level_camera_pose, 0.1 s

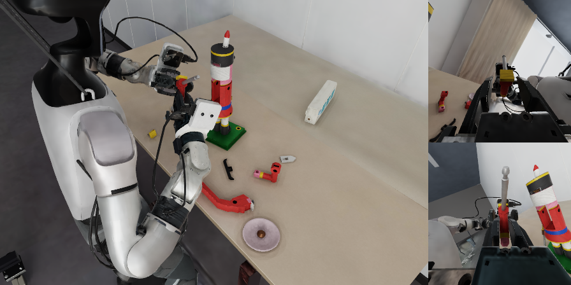R -70 403 578, -21 -29 93, 84 43 33, 15. L -72 392 602, 51 -40 -77, -84 -43 -33, 42. Camera 624, 0 69 73, 100 0 0
R483601395479471593584543533015 L482598401551460423416457467042

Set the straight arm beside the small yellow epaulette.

R483601395479471593584543533000 L482598400550461423416457467006
